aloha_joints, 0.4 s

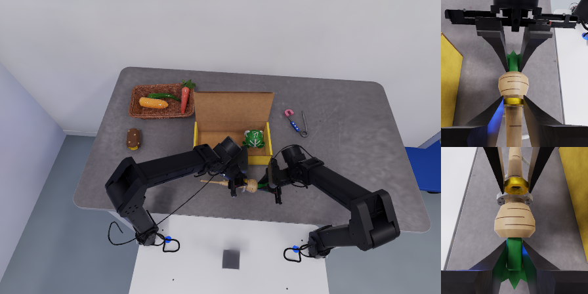R joints 23 80 41 -33 -38 -63, 202 -97 61, -4 66 -75, 100 4 -2, 19. L joints -51 92 62 -29 23 31, 202 -34 103, -1 -62 -79, -100 -5 5, 24. Camera -160 45 957, 50 2 -86, 7 -100 2
[-0.884, 1.609, 1.078, -0.508, 0.408, 0.543, 0.27, 0.407, 1.389, 0.720, -0.572, -0.667, -1.093, 0.21]

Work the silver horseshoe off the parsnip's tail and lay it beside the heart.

[-1.012, 1.525, 0.986, -0.422, 0.147, 0.592, 0.00, 0.353, 1.620, 0.928, -0.867, -0.770, -1.198, 0.00]
